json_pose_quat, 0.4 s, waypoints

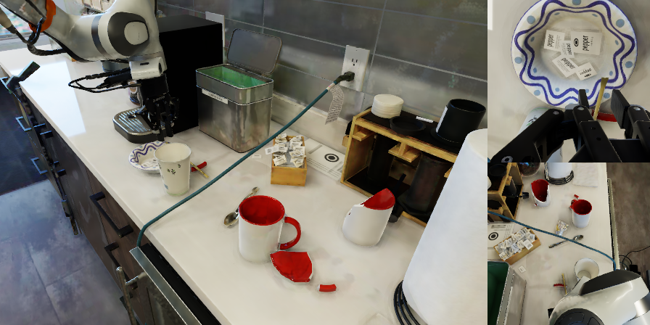R 586 180 92, 3 -18 -98, 97 26 -2, 31. Camera 246 -576 533, 53 64 -55, 78 -63 1
{"arm": {"position": [0.586, 0.180, 0.092], "rotation": [0.065, 0.606, 0.790, -0.064], "gripper": 0.031}}

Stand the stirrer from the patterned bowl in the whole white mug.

{"arm": {"position": [0.596, 0.181, 0.083], "rotation": [0.069, 0.607, 0.790, -0.052], "gripper": 0.030}}
